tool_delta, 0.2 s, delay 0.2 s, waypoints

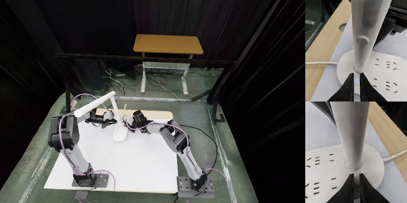R -183 860 453, -81 54 23, 27 0 96, 7. L -253 819 457, 81 56 17, 22 -2 -97, 7. Camera 904, 2 78 62, 100 -3 0

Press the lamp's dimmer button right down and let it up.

R475500508500497502499 L500500500501501500499
